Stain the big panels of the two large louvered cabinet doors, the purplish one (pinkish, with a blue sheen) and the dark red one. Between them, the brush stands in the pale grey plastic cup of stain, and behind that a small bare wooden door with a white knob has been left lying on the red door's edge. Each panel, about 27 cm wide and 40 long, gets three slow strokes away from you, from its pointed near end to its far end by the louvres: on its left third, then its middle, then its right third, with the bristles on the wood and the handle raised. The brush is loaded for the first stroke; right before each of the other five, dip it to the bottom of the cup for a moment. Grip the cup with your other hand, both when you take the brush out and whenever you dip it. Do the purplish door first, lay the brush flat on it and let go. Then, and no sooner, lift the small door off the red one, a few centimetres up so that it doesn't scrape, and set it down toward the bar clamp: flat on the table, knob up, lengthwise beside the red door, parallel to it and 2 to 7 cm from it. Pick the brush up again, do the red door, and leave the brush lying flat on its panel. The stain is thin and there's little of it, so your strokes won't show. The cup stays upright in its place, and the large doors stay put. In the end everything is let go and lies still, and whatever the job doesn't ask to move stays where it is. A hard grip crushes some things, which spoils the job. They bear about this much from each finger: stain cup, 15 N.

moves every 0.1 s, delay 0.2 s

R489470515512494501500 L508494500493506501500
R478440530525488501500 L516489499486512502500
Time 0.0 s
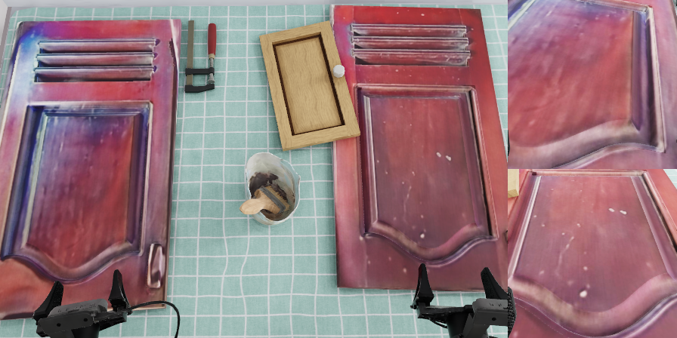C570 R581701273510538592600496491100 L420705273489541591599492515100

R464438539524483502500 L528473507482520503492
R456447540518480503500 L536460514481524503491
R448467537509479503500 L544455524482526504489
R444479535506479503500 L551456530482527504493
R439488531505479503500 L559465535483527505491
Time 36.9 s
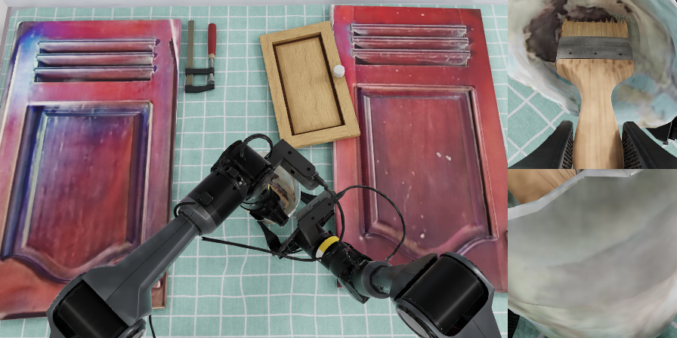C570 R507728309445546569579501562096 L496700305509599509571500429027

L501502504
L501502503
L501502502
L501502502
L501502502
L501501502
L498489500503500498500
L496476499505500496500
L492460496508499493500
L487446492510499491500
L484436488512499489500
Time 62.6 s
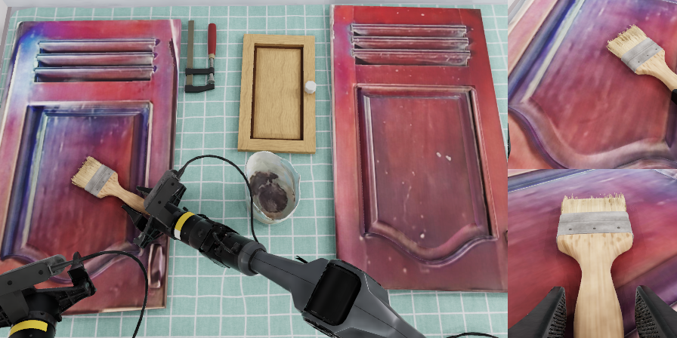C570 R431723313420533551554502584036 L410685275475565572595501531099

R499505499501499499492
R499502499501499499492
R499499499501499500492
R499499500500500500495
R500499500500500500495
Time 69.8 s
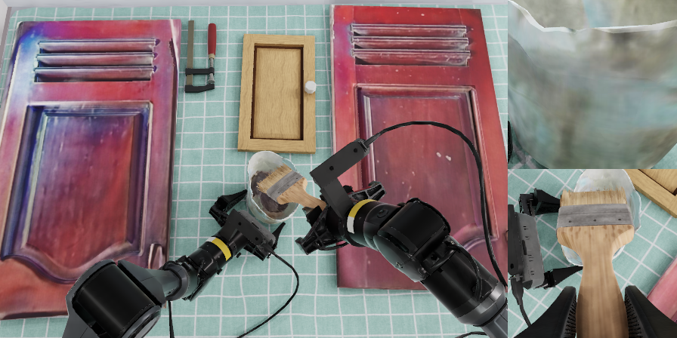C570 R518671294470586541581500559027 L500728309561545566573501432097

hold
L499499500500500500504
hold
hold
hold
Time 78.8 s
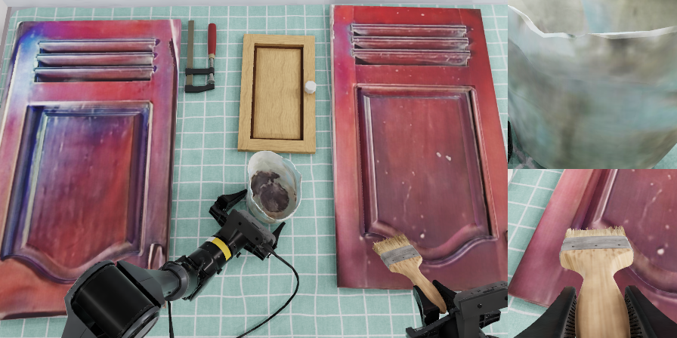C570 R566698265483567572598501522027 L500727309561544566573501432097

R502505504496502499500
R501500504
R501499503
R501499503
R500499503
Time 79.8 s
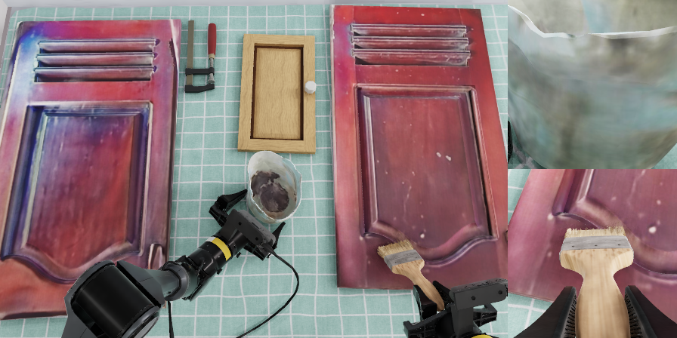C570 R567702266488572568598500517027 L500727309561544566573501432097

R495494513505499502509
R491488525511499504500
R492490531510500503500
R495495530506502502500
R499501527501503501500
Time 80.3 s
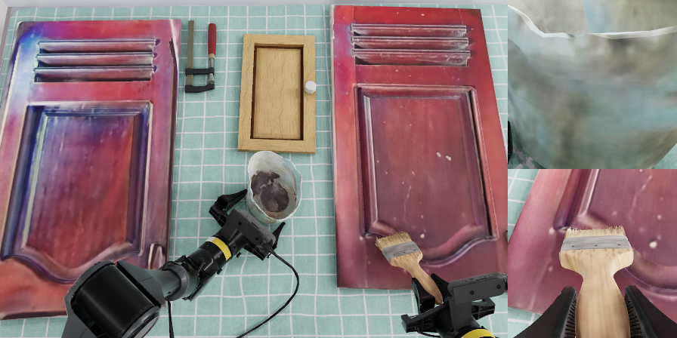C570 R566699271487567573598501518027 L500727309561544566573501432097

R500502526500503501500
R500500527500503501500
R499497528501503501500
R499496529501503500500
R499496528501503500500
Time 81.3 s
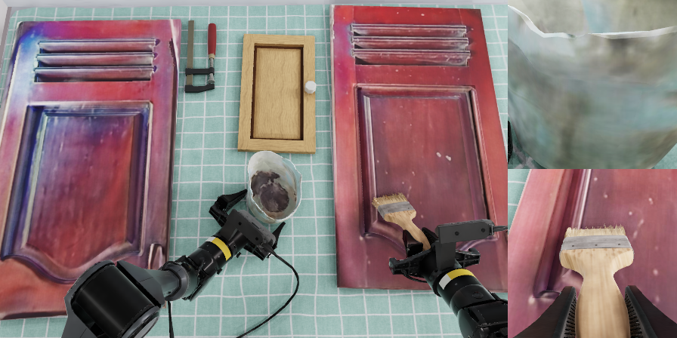C570 R566702292493571570600500510027 L500727309561544566573501432097

R499498527501502501500
R499499526500502500500
R499499526
R499499526500502500500
R500499526
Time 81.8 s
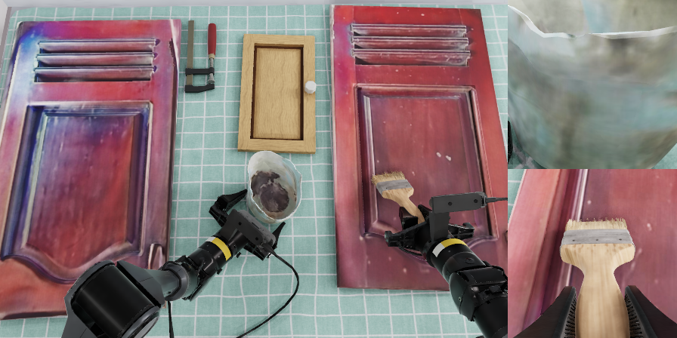C570 R566704302495573568600500507027 L500727309561544566573501432097

R500498527500502500500
R500498527
R500498527
R500498526500501500500
R500497527
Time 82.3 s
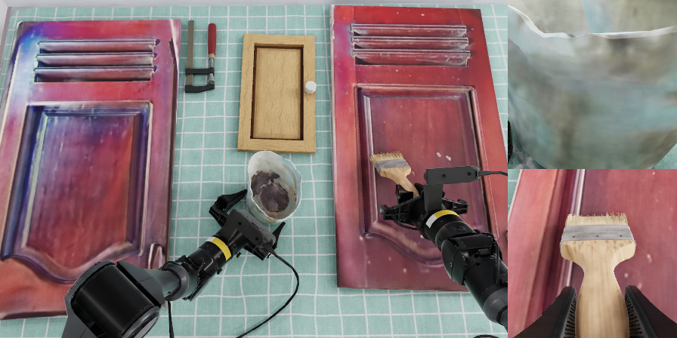C570 R566704313496574567600500506027 L500727309561544566573501432097

R499497527500502501500
R499497526
R499498525
R500498525499502500500
R500498525
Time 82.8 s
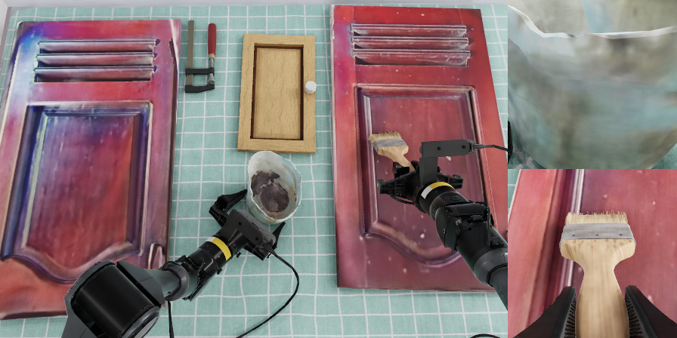C570 R566705325497574567600500504027 L500727309561544566573501432097

R500498525
R500499524
R501499524
R500499524499501500500
R500498524
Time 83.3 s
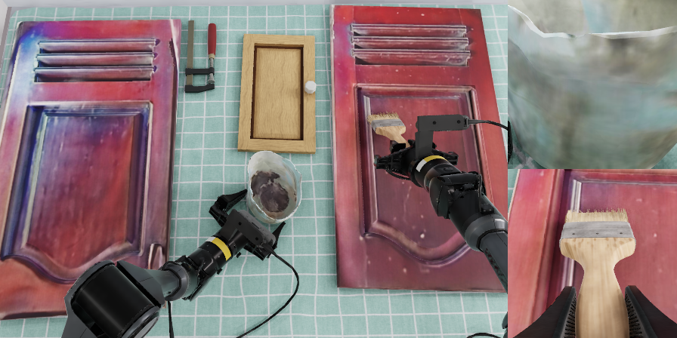C570 R566705336498574567600500503027 L500727309561544566573501432097

R500498524
R501498524
R500498525499502500500
R499495527501501500500
R499492529502501501500
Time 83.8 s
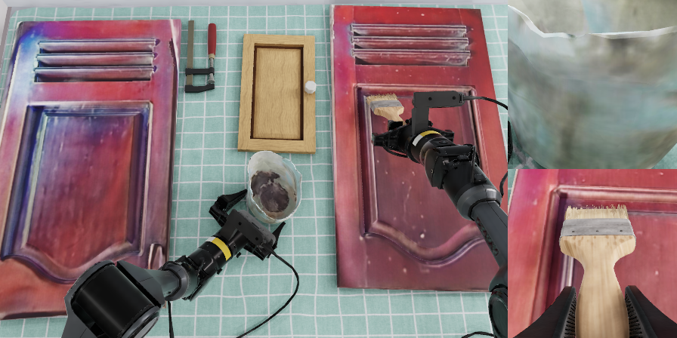C570 R566706347499575566600500502027 L500727309561544566573501432097

R499493520
R500493510
R500494502
R499494500
R499494500
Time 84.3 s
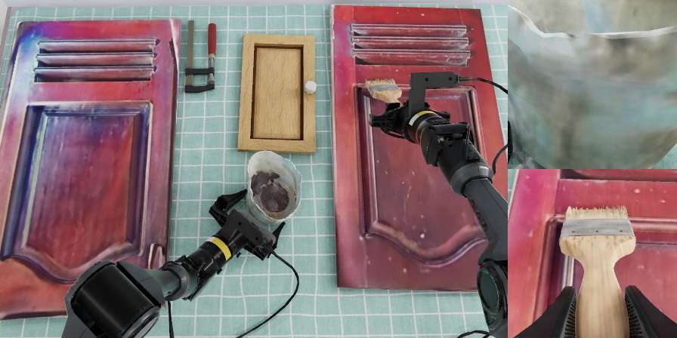C570 R566706355499574567600500501027 L500727309561544566573501432097

R499494500
R499494500
R499494500
R499495500
R500495500
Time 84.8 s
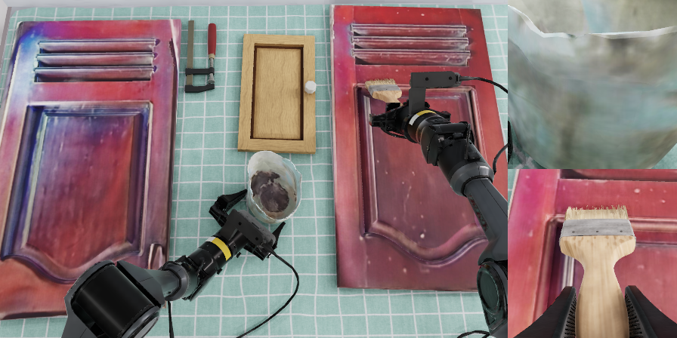C570 R566705354499575567600500501027 L500727309561544566573501432097

R500496501
R500497500
R500499500
hold
hold
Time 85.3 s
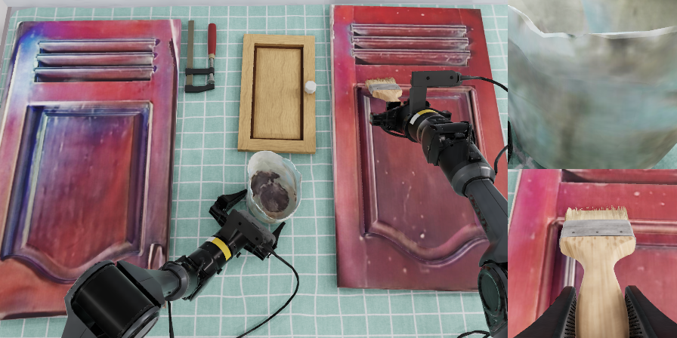C570 R566704355499574567600500501027 L500727309561544566573501432097

hold
R500501500500500500506
R500501499
R501494490498501499500
R501487481495501499500
R489479468492497499500
R475475460489493498500
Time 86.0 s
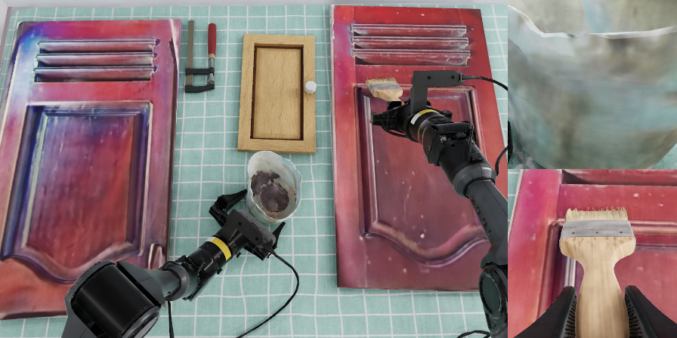C570 R567701353500574567600501499027 L500727309561544566573501432097

R458470453489488497500
R446465450489485497500
R445461447490483497500
R448458444491483497500
R455459441492483497500
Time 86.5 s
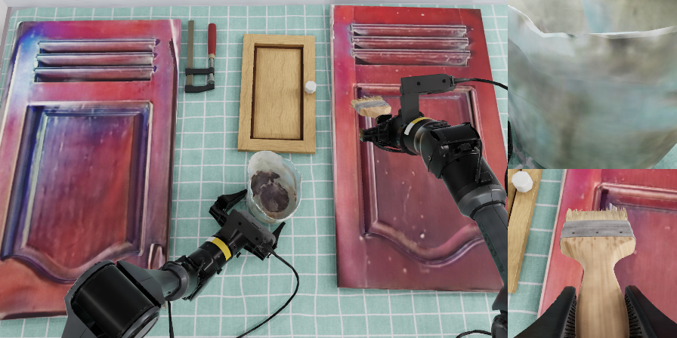C570 R551687336492583556599500514027 L500727309561544566573501432097

R459459439493483497500
R461461440495483498500
R462464443496482498500
R459475448497482498500
R455484452496481497500
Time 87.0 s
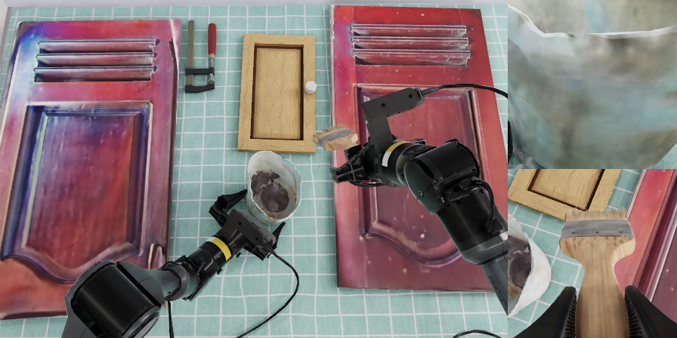C570 R533669313482586547593500537027 L500727309561544566573501432097

R456492463497482498500
R458494472499484499500
R473499484499491499500
R486503492498496499500
R491517501495500497500
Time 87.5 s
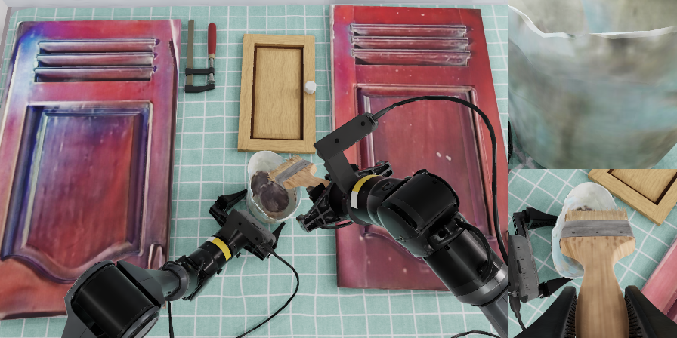C570 R516662298471587541582501557027 L500727309561544566573501432097

R489529507492501494500
R485540512490502493500
R484545513489502492500
R488546512489504492500
R492546512489505493500
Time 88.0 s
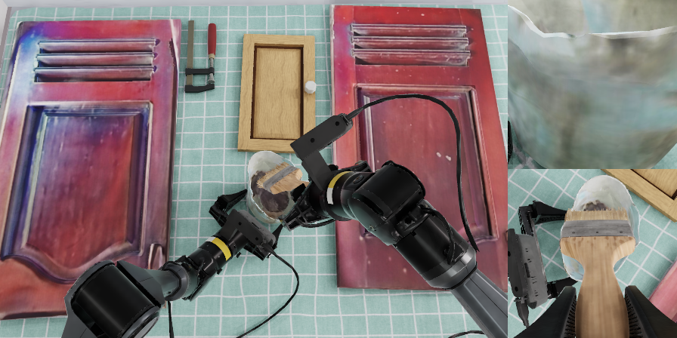C570 R512672302477591534583501555027 L500727309561544566573501432097

R492547508489506493500
R492547506489505493500
R493545505490506493500
R494543503491505493500
R494535501493503494500
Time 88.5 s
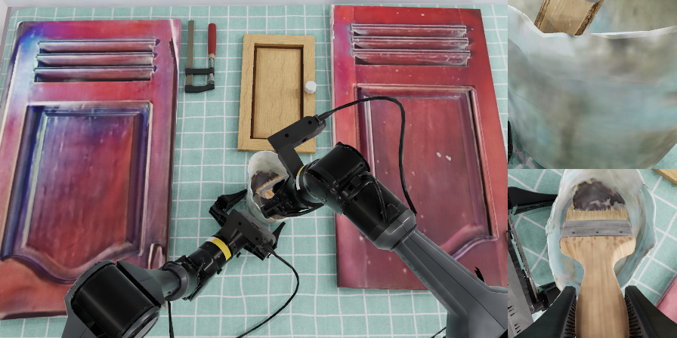C570 R509689305487597522587501549027 L500727309561544566573501432097

R494528501494501495500
R495517500497500497500
R497510499
R498506498
R498505498
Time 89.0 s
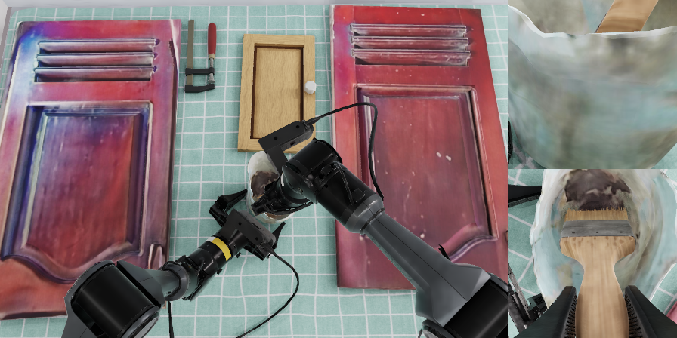C570 R508698306492598516589500545027 L500727309561544566573501432097

R498505498
R499505498
R500503499
hold
hold
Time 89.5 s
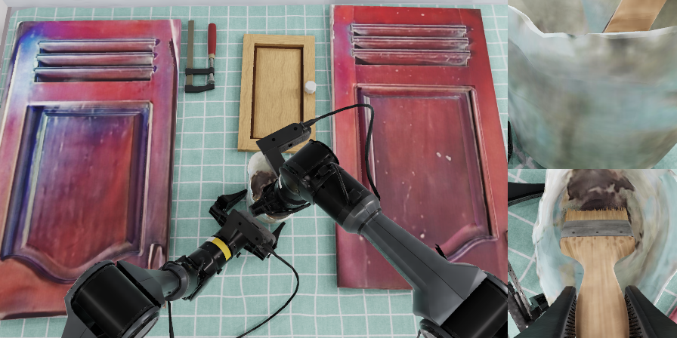C570 R507699306493599515589499546027 L500727309561544566573501432097

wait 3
R502488499502500502500
R504475498504500504500
R507459496507501507500
R511446493510501509500
R514439491511501510500
R515436490512501511500
R518435490514500512500
R521435489516500512500
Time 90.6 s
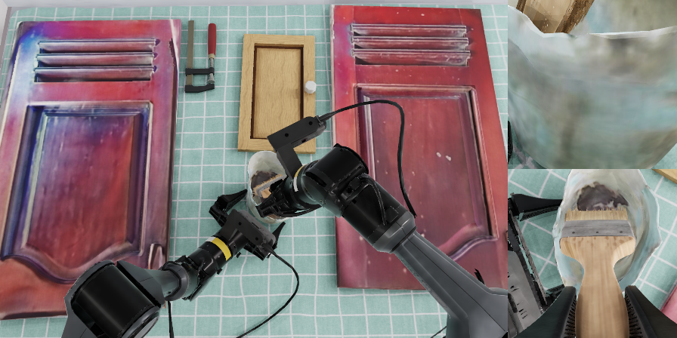C570 R509679304481594528589504546027 L500727309561544566573501432097

R537452482514501509500
R551468477512503506500
R567489471509507503500
R574501467507509501500
R578510466507513501500
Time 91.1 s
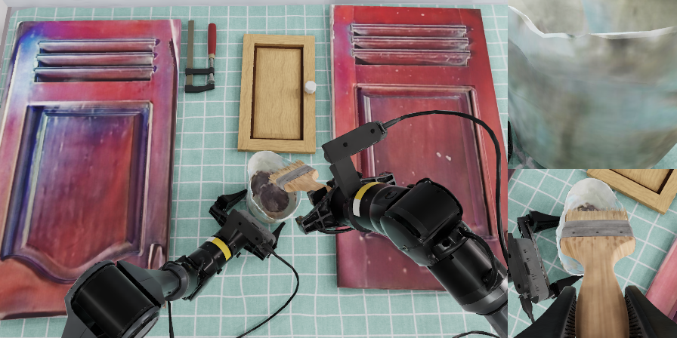C570 R524662295473586543590506544027 L500727309561544566573501432097

R579515466508515501500
R575523464509518501500
R570529462509519500500
R562537461509520500500
R557543461509520499500
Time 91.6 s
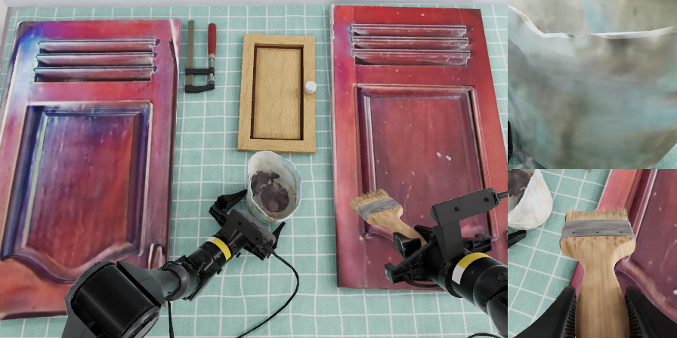C570 R556670278484582555597504523027 L500727309561544566573501432097

R549549464509520499500
R542553466509520498500
R530550477508518499500
R524545486508516500500
R514536495500510500500
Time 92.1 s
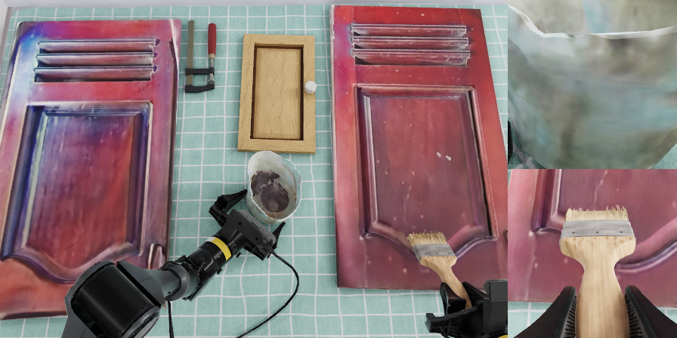C570 R576691262503576565600501494027 L500727309561544566573501432097

R506531498492505501500
R504517501492503500500
R502508502496502500500
R501502502
R501500502
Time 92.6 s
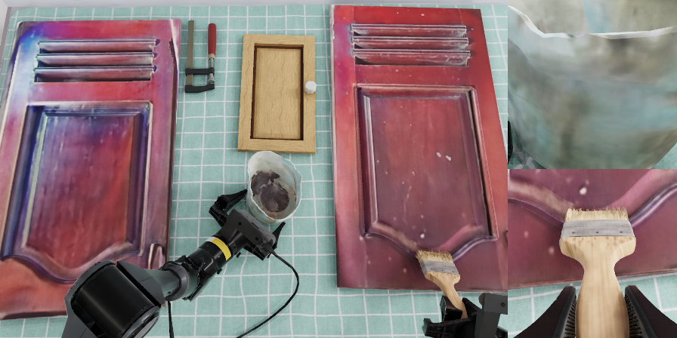C570 R579703260508580559599500486027 L500727309561544566573501432097

R501500502
R501500502
hold
hold
hold
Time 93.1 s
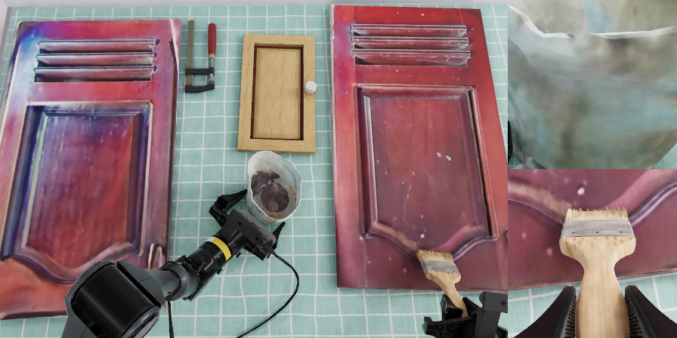C570 R579702260509580560599501485027 L500727309561544566573501432097

hold
hold
R499497514505499500509
R498493528510498500500
R499494533509498500500
R500496531506499500500
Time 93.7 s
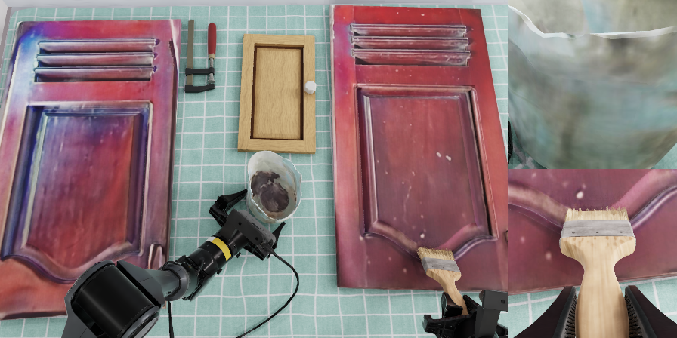C570 R580702263509578562599501485027 L500727309561544566573501432097

R501499527502500500500
R501500525500500500500
R500500525499500500500
R500498527
R500495529501500500500
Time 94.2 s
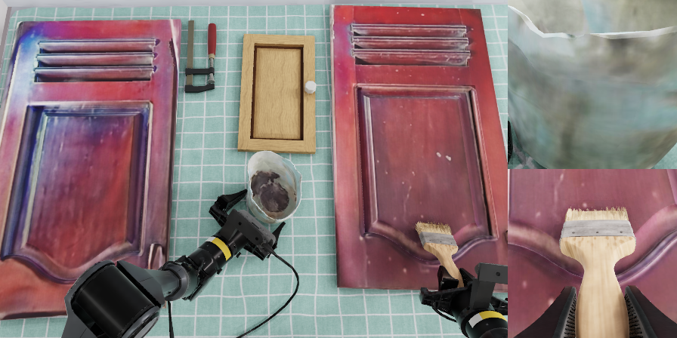C570 R580704274509577563599501486027 L500727309561544566573501432097

R500494529501500500500
R500495528
R500496528500499500500
R499496528
R499496528
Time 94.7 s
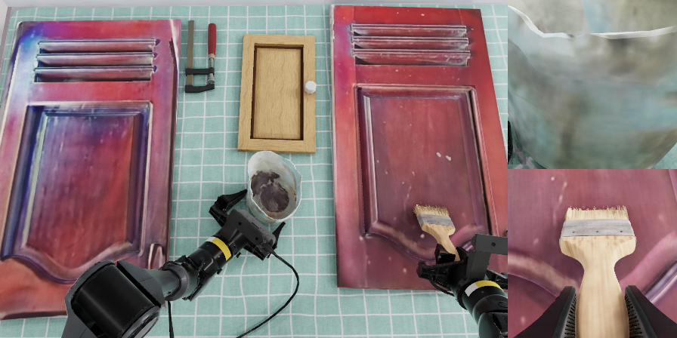C570 R581704284509578562599501485027 L500727309561544566573501432097

R499496528500500500500
R499496528
R499496528
R499497527500499500500
R498498526
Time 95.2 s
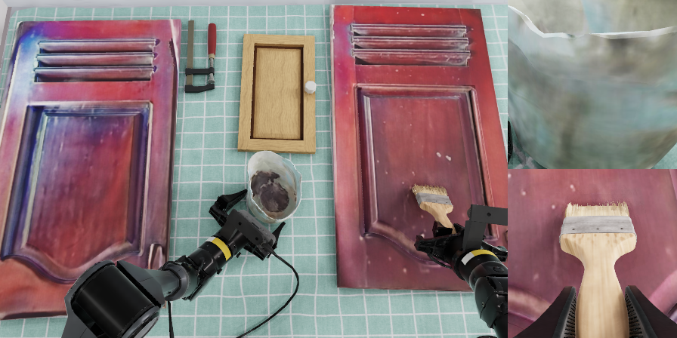C570 R581705295509580560599500484027 L500727309561544566573501432097

R498498527499499500500
R498497527
R497497527
R497497527
R497497528500499500500
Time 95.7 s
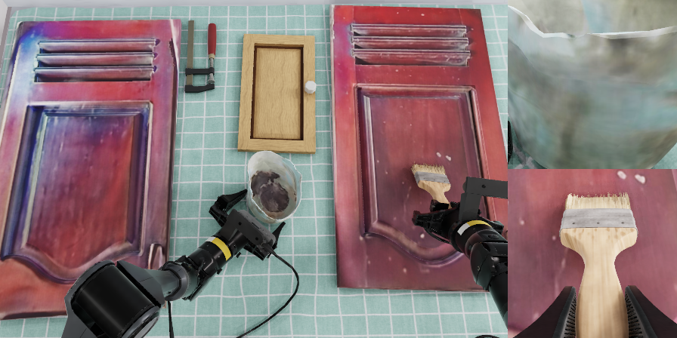C570 R582705305509581558599500485027 L500727309561544566573501432097

R498496528
R498496528
R497496528500499500500
R497496528
R497496527
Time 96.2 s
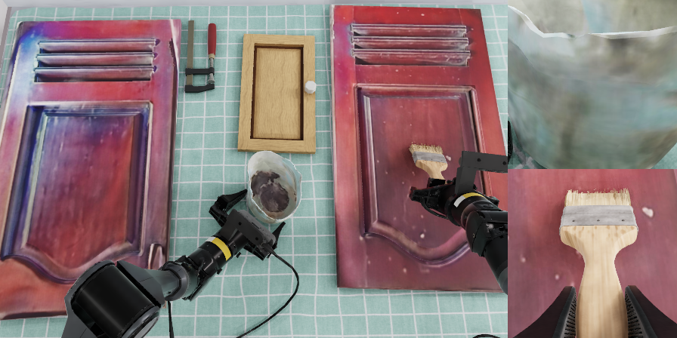C570 R582706316509581557599500485027 L500727309561544566573501432097

R497496526499499500500
R497496526
R497496526
R497497525
R496497525
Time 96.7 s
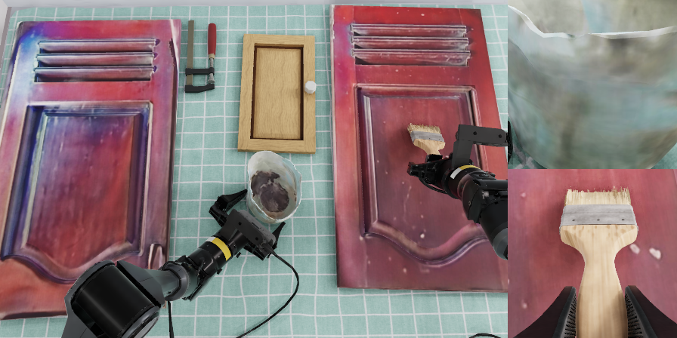C570 R583706327509582557599500485027 L500727309561544566573501432097

R496497525498499500500
R496497526
R496497525
R496497524
R496497524
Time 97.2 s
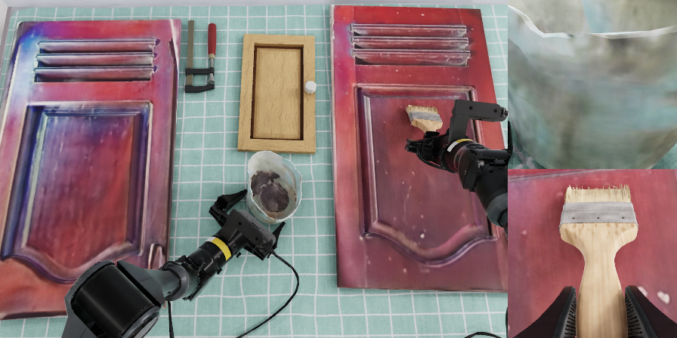C570 R583707339509582556599500485027 L500727309561544566573501432097

R496496525
R496494528500499500500
R495492531502499500500
R495492521
R495492510
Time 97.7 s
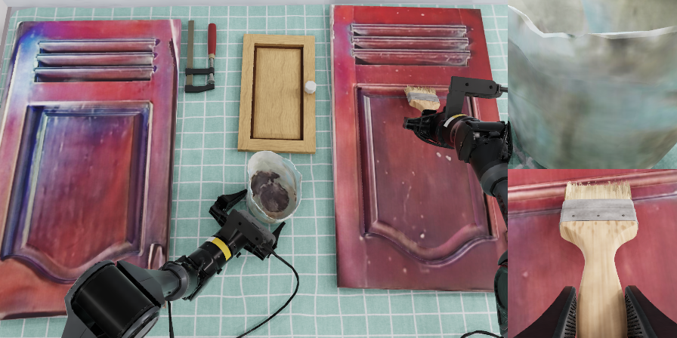C570 R584707350509582556599500485027 L500727309561544566573501432097

R495492503
R495492501
R495492501
R495492501
R496493501
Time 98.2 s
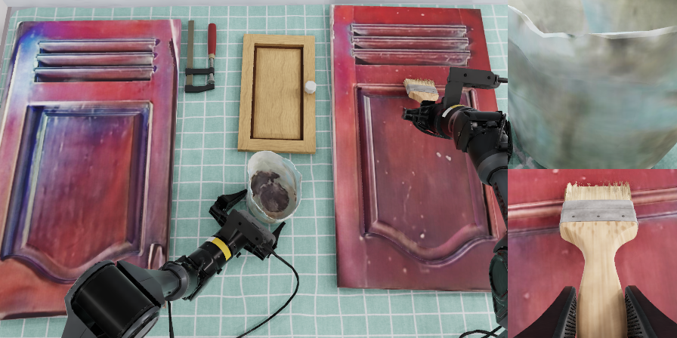C570 R584707353509582557599500485027 L500727309561544566573501432097

R497494501
R499495500
R499496500
R500496500
hold
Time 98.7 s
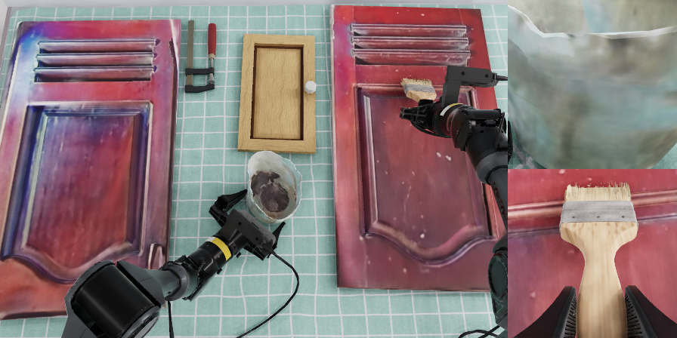C570 R583706353508582557599500486027 L500727309561544566573501432096

hold
hold
hold
R500501500500500500506
hold
R500490494
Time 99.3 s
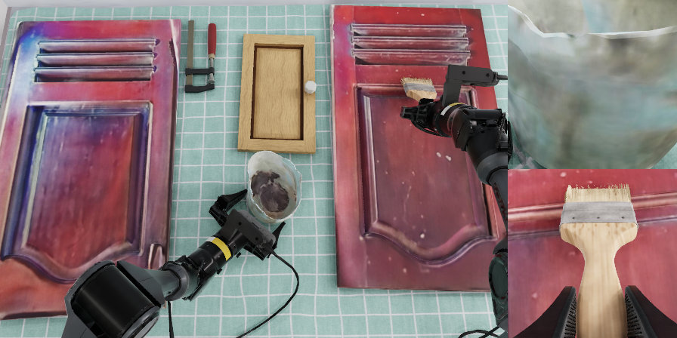C570 R583705353508582557599500486027 L500727309561544566573501432096

R499480488
R485471479499496500500
R472469471497493500500
R453471463496488500500
R440473458495485500500
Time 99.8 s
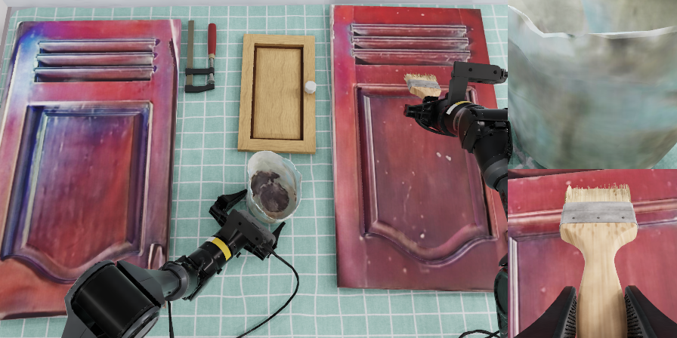C570 R580695349507581559599500488027 L500727309561544566573501432096

R437474452494483499500
R438475448494482499500
R445477444494482499500
R450478441495482499500
R456480438495482498500
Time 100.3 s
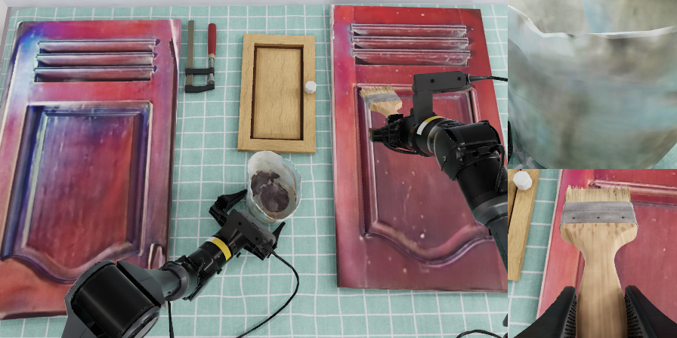C570 R553680331493583556599500512027 L500727309561544566573501432096

R460481436495482498500
R464485438494482498500
R466488440494482497500
R461493449494481497500
R456496456494480497500
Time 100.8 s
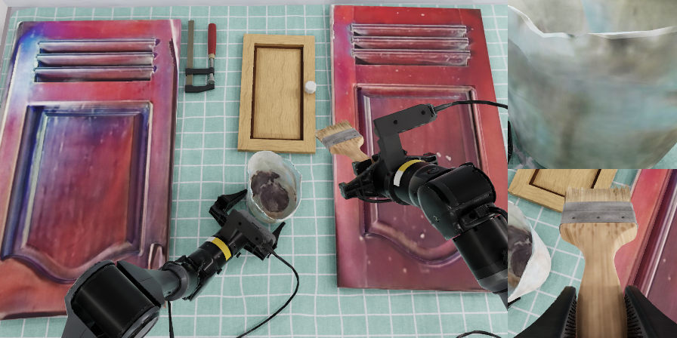C570 R536669307481585549593500537027 L500727309561544566573501432096

R455497470496482498500
R456496479498484499500
R474503487496492498500
R491509490494497497500
R495520499491501494500
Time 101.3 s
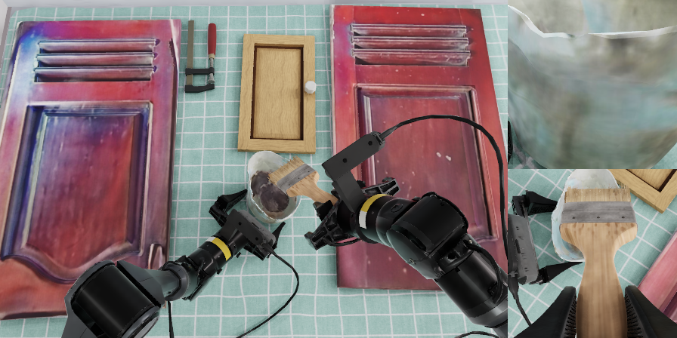C570 R519666294471587540582500558027 L500727309561544566573501432096

R490528506489502492500
R483536513488503492500
R481540517488504493500
R484543517489506493500
R487544515489507494500
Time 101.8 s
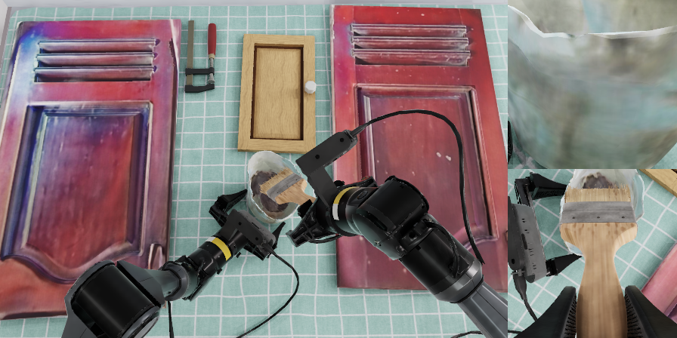C570 R515674296480593530583500555027 L500727309561544566573501432096

R488545513490507494500
R488545513491506495500
R491543508491506495500
R495541504491507494500
R495533503493505495500
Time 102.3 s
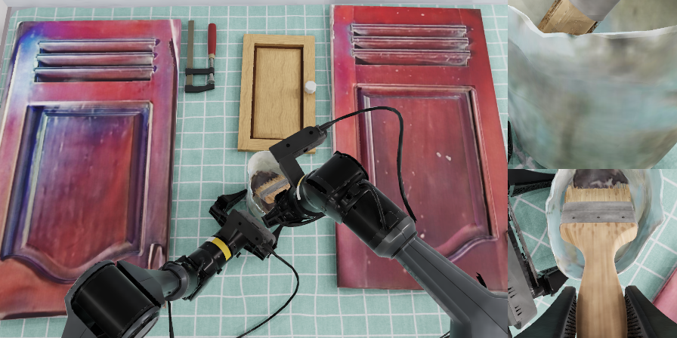C570 R510691301490598519588500548027 L500727309561544566573501432096

R494527503495503496500
R495517502497501498500
R497511501
R499507501
R499505501
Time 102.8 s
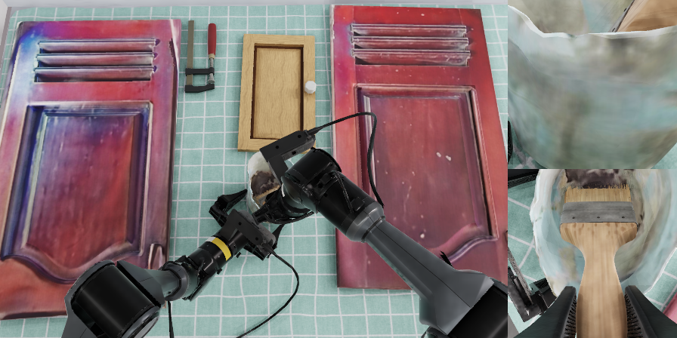C570 R509699302495599513590499544027 L500727309561544566573501432096

R499506501
R499506501
R499505500
R499503500
R500503500
R500503500
R500503500
R500503500
R500502500
R500502500
R500502500
R500502500
R502489499502500502500
R503476498504500504500
R506458497508500507500
R510443495511501510500
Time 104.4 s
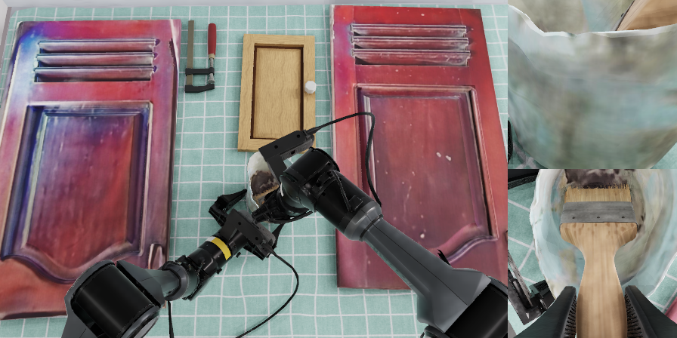C570 R509700303494599514590499544027 L500727309561544566573501432096

R511432493514501513500
R512428492515500514500
R517430491516500514500
R522431490518500514500
R542452483515502510500
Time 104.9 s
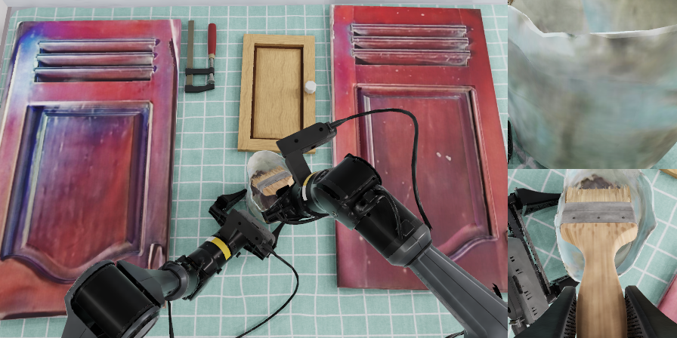C570 R511676301480593531590505544027 L500727309561544566573501432096

R560472476512505506500
R575495474508510502500
R581508475506514500500
R584515480505519499500
R585519483505523499500
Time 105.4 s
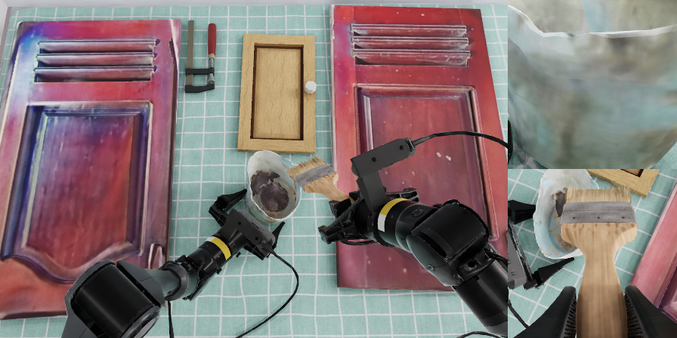C570 R534668292477586546593506535027 L500727309561544566573501432096

R583522482504526498500
R581526478504527498500
R576530471504528497500
R571533465504528497500
R561536460503529497500
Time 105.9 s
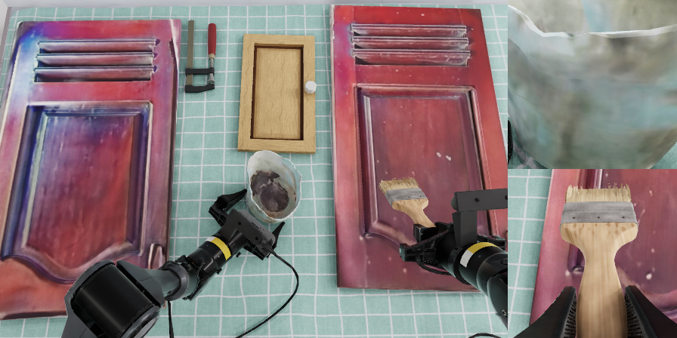C570 R568680284498585552600503498027 L500727309561544566573501432096

R555538457503529497500
R542537462502526499500
R534534467501524499500
R519528481496514501500
R509524491491508503500
